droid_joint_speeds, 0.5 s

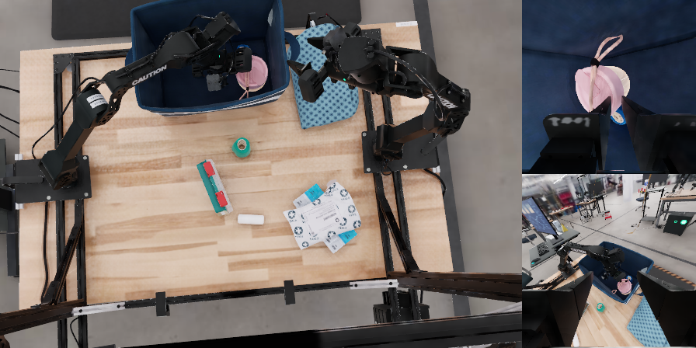R joints -10 75 119 -74 24 25, 121 -196 491, 55 70 -46, 71 -68 -18, 65. L joints 29 135 121 -50 14 124, 246 -50 119, 2 -50 -87, 14 86 -49, 14. Camera -298 -73 1479, 18 -2 -98, -9 -100 0

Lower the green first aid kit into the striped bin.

[0.00, 0.00, 0.00, 0.00, 0.00, 0.00, 0.17, 0.00, -0.01, -0.01, 0.01, 0.00, 0.01, 0.60]
